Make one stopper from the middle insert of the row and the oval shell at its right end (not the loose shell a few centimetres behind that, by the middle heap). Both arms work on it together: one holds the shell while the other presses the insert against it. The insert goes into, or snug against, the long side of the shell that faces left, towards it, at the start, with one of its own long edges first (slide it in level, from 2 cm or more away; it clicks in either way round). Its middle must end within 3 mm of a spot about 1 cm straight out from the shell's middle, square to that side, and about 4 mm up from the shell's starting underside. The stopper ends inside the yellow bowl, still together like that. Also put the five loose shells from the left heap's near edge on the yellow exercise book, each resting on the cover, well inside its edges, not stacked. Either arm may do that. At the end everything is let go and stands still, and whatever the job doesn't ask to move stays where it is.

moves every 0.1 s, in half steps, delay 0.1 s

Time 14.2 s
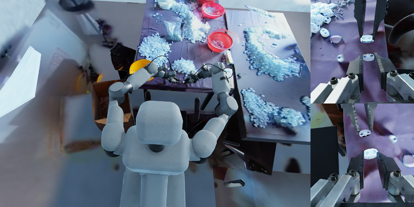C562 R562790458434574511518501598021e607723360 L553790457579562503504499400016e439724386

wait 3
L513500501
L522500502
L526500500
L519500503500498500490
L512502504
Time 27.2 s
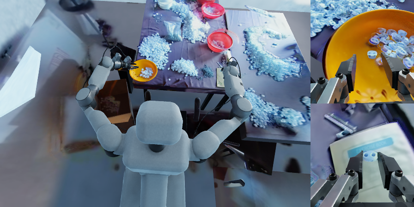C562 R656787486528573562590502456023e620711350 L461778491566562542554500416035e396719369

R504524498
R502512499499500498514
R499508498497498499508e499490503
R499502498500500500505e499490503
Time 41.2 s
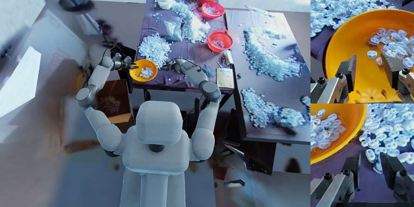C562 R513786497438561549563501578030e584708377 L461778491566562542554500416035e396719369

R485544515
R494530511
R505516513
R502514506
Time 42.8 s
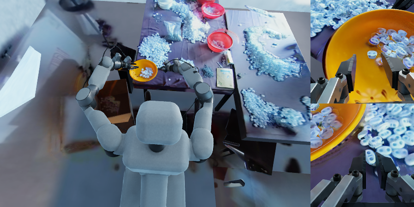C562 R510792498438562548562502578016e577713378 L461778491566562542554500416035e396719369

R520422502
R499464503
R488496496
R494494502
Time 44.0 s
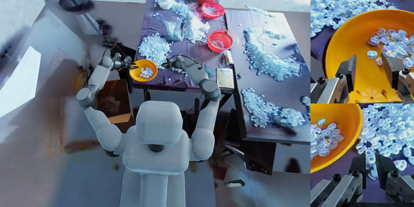C562 R514780498438561549563501578016e584705377 L461778491566562542554500416035e396719369

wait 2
R532498509499508498490e513496495
R618496525498526496490e548488480
R738492536497548497490e591480458
R842492526495566493490e623474432
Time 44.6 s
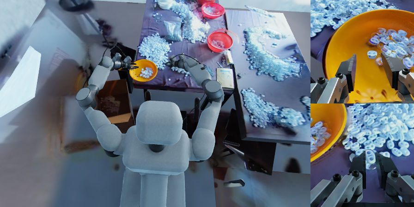C562 R529779502445561556572501569016e590704374 L461778491566562542554500416035e396719369

R723498506496540495490e578484453
R730498477495544498490e578482442
R807502441491564499490e602478411
R758504448492548497490e582486425
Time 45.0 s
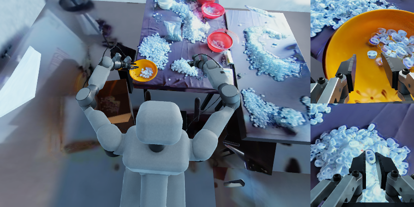C562 R585778502471565571593501536016e608699362 L461778491566562542554500416035e396719369

R725508423490544497490e568490424
R717512396489548500490e568488412
R684508416493536499490e553492429
R629512423494526500490e536496444
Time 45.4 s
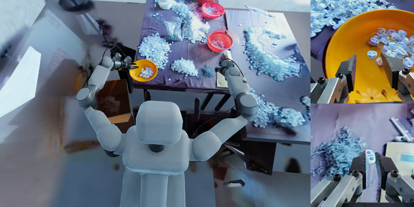C562 R638779485499569572600501501016e625697345 L461778491566562542554500416035e396719369

R569508446494518502490e523496462
R561508460496514502490e516498472
R514506488
R492502501
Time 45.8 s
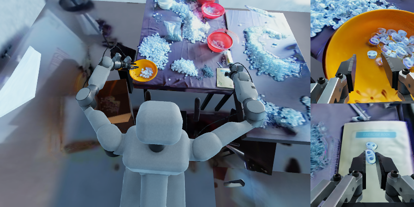C562 R653780476507571570599502489016e629696338 L461778491566562542554500416035e396719369

hold
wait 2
R499532498
R499562498
R501566493
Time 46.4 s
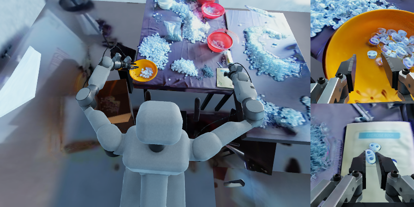C562 R652783477506571570599502490016e629697339 L461778491566562542554500416035e396719369

R504542494
R506522498
R502512499499500498520
R502508499499500498519
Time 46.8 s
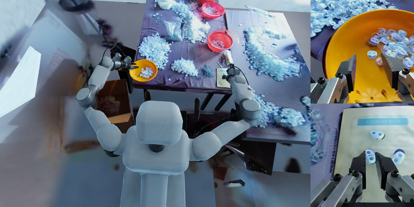C562 R652791476506572570599502490017e628700341 L461778491566562542554500416035e396719369

R502504499500500500516
R504504498500500500505
R504502498
R504502498
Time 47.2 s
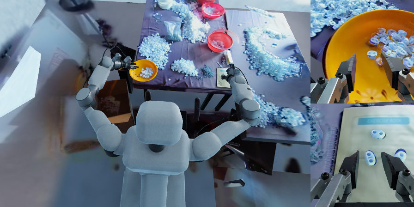C562 R652791477506571570599502490034e628700341 L461778491566562542554500416035e396719369

hold
R502472499
R502442499
R502420504
R499420503
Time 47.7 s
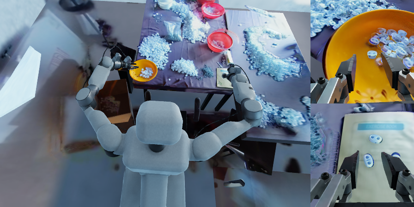C562 R652785476506572569599501490034e629698339 L461778491566562542554500416035e396719369

R497452503
R499480503
hold
hold
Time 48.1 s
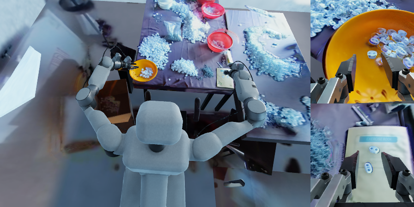C562 R652776477506571570599502490034e629695338 L461778491566562542554500416035e396719369

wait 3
R475498519502494499500e494502511
R404494565507478497500e474510543
R298494618513456495500e447522582
R194504641516438498500e416538612
R296508584510462503500e443528571
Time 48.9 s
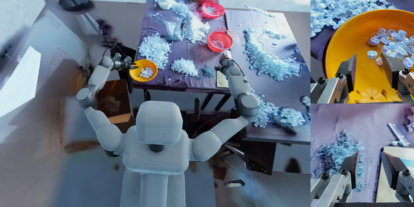C562 R624775493492567574599498512034e622698348 L461778491566562542554500416035e396719369

R270522562510458504500e431538569
R182532557515440505500e399560585
R226530533507452508500e417546566
R241530500506456510500e417548551
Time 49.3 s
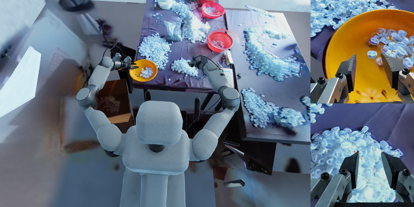C562 R566779506463560571588498548034e606707364 L461778491566562542554500416035e396719369

R245532484508454510500e407558547
R280528476502464510500e425542537
R334520469502472510500e440534522
R409510483505482507500e461526511
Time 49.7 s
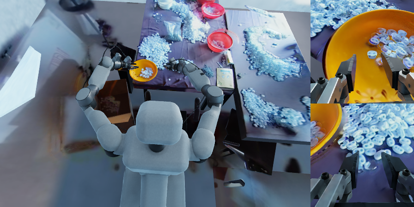C562 R521785502441555560571500570034e590715373 L461778491566562542554500416035e396719369

R424510484500488506500e471516510
R476502495
R509498505
R503498503
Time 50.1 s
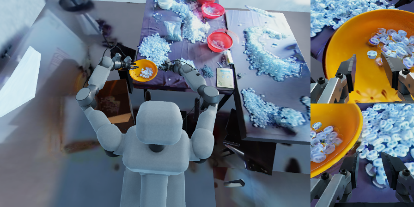C562 R510786500436552556566501575034e585718374 L461778491566562542554500416035e396719369

hold
hold
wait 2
R489522511500506500500
R479544522500512500500
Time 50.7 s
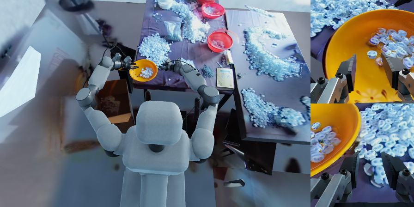C562 R511786501437552557567501574034e584718375 L461778491566562542554500416035e396719369

R476546514500508500500
R487532510
R503518512
R503516507
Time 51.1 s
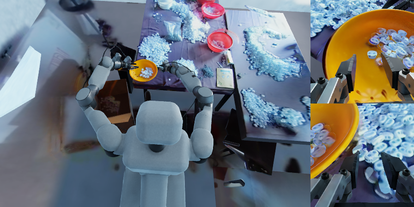C562 R507793504439552560570501571034e578722376 L461778491566562542554500416035e396719369

R498512501
R498508501
R499508498497500499465
R498508496497500499465
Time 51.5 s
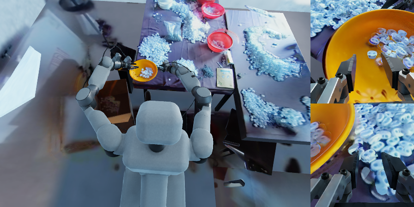C562 R507794505439552560571501571029e576723376 L461778491566562542554500416035e396719369

R501506497499500498477
R501506497499500498480
R501506497500500500480
R501506497500500500480
R501488497
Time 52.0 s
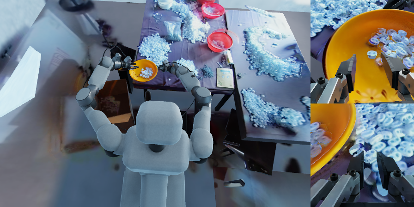C562 R506794505439552560571501571021e576723376 L461778491566562542554500416035e396719369

R502470499
R514428497
R524394496
R515418500
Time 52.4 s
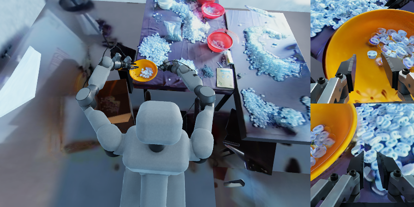C562 R509787503440554559571501571021e581719376 L461778491566562542554500416035e396719369

R496464502
R485494495
R494494500
R496494502
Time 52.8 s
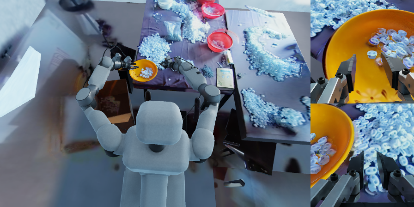C562 R511780504440553560571501571021e586715375 L461778491566562542554500416035e396719369

R496494502
R496494502
R498494501
R498496501
R498496501
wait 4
R521500504499502498490e507496497
R583498513498512496490e532488489
R671498521498526494490e568478472
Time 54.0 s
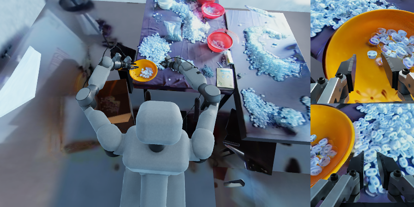C562 R513779504440552560571501570021e588714374 L461778491566562542554500416035e396719369

R755500516497538493490e599468451
R803502495496544491490e615462433
R831502468494550492490e618460415
R840504434493554492490e616460398
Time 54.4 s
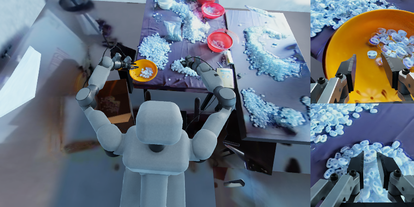C562 R566778506462556574588498547021e606708364 L461778491566562542554500416035e396719369

R697504449494530496490e567476436
R684508431493530499490e558480431
R723512395493540503490e569476405
R694512414496532500490e554484422
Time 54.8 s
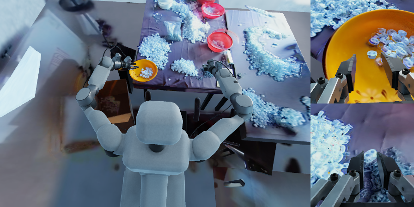C562 R615778493484559579598499520021e623703348 L461778491566562542554500416035e396719369

R659520409494528500490e542488429
R637516401493530505490e538488424
R672522382493536503490e540490412
R599520420494520502490e521494446
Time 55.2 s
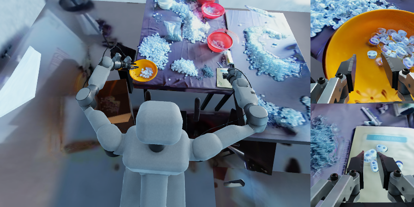C562 R654781472504562578600500495021e633699331 L461778491566562542554500416035e396719369

R518508475e507498484
R498502496
hold
hold
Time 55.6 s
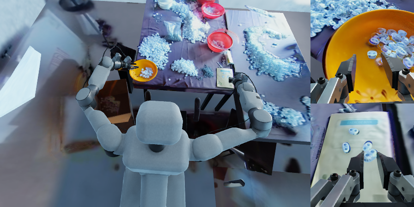C562 R661783466507563577599501490021e635699326 L461778491566562542554500416035e396719369

hold
R499526498
R499548498
R501546497
R503530497
R504510498500500500514
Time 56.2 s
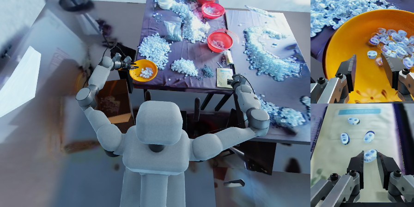C562 R661790466507564577599501490021e634701327 L461778491566562542554500416035e396719369

R500504500500500500513
R501502502500500500510
R503502501
R502502499
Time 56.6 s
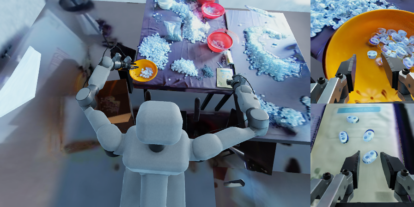C562 R661790466507564577600501490032e634701328 L461778491566562542554500416035e396719369

hold
hold
R500472500
R500442500
R502418504
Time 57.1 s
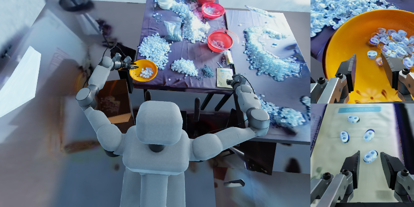C562 R661788465507565576600501490032e635700327 L461778491566562542554500416035e396719369

R500418504
R500450504
R499480503
hold
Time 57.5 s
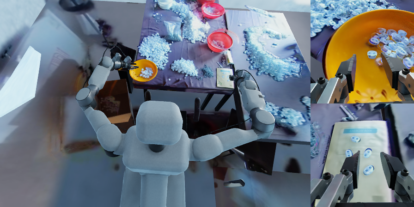C562 R661776466506564577600502490032e636697323 L461778491566562542554500416035e396719369

hold
hold
hold
hold
hold
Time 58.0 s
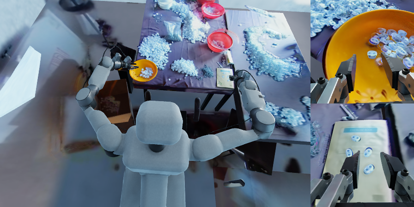C562 R661776466507564577600502490032e636697324 L461778491566562542554500416035e396719369

hold
R486496514501498497500e497502508
R443492550505486496500e488506533
R370488599510470494500e472512570
R301490631515458494500e456524598
R241502639516448496500e439540614
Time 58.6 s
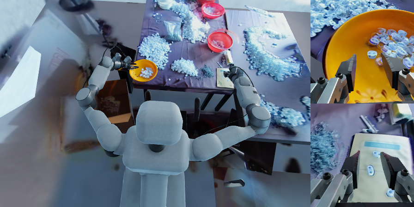C562 R644774479498560580600497504032e632699332 L461778491566562542554500416035e396719369

R194520623515442500500e419556620
R161534596516440507500e404570615
R298528544507466506500e440548564
R299532522506468508500e436552554
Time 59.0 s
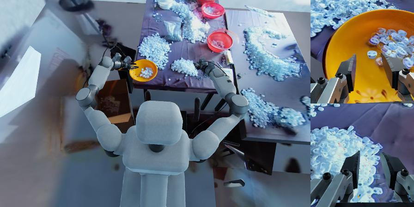C562 R582777501465551579590495543032e616710355 L461778491566562542554500416035e396719369

R242534515512458513500e410570561
R279532500506466510500e427554547
R310532481505472511500e433550532
R323524480507474512500e427556528
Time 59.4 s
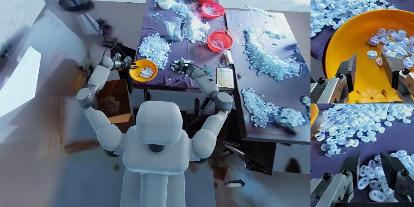C562 R539782503444543571578497563032e601720365 L461778491566562542554500416035e396719369

R286530463502468516500e417558530
R366518469501480513500e446538516
R474508495e486514502
R505502502
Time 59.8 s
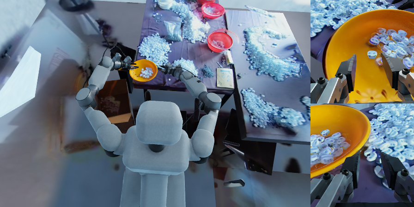C562 R508786497430537561566501575032e590729369 L461778491566562542554500416035e396719369

R501500502
hold
hold
R496498500
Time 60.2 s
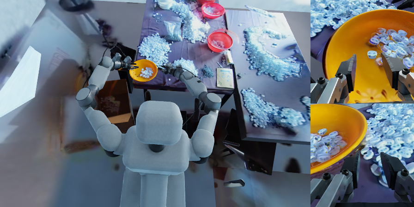C562 R509786498431537562567501574032e589729369 L461778491566562542554500416035e396719369

R497500499
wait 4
R492512506
R486524512
R483532516
R488532518
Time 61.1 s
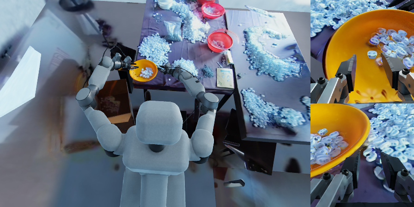C562 R506789499430536561566501575032e585730371 L461778491566562542554500416035e396719369

R489526522
R486520523
R489512522
R494510518
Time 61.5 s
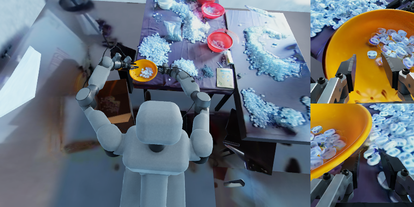C562 R501793503430536561566501575032e575733373 L461778491566562542554500416035e396719369

R505508511
R506508504
R506508500499502498468
R504508498499500498468
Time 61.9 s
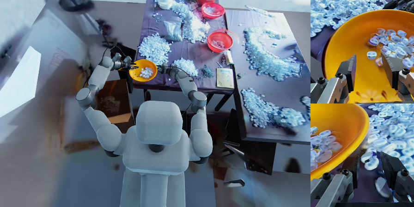C562 R501793505430536562566501575027e570733374 L461778491566562542554500416035e396719369

R501506497499500498479
R504506498499500498480
R501506497499500498480
R504506498499500498480
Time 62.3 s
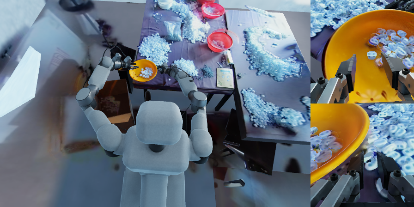C562 R500793505430536562566500575021e571733374 L461778491566562542554500416035e396719369

R525488488
R545470477
R548430480
R526394485
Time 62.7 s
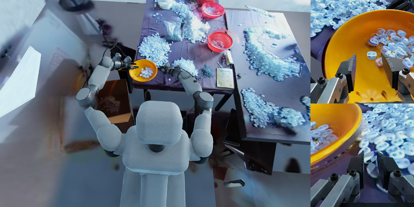C562 R508791502432538562567500574021e581731372 L461778491566562542554500416035e396719369

R497418493
R491462499
R492496497
R496496500
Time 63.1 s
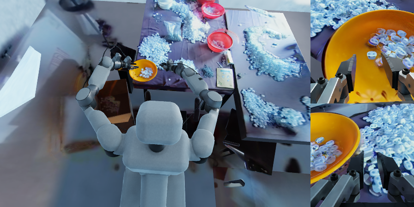C562 R510780501431537562567500575021e590726370 L461778491566562542554500416035e396719369

R496496502
R499496503
R498496501
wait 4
R520500502500502500490e507496497
R575500510498510496490e531488487
R653502515497520493490e564474472
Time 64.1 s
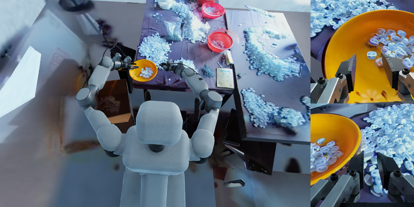C562 R512780501431537562567500574021e592725369 L461778491566562542554500416035e396719369

R723500512496530491490e591462454
R770504495495536489490e608454436
R797504471494542490490e611448418
R812506443492546490490e609446403
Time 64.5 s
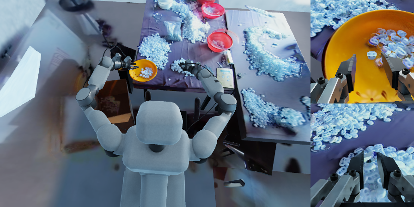C562 R561780502450543575583498556021e610717358 L461778491566562542554500416035e396719369

R807508415490546496490e600450390
R785510394488544498490e585456385
R752514381491542499490e569462389
R701514385492538501490e550468401
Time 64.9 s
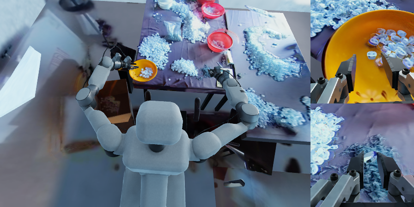C562 R624781484479549584597499525021e629708337 L461778491566562542554500416035e396719369

R642516403493528503490e533478424
R574508439497514503490e518488454
R525504477e508496482
hold
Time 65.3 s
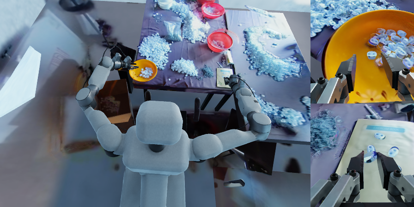C562 R651784467493552585600501507021e636704323 L461778491566562542554500416035e396719369

R496500502
R496500500
R496500500
hold
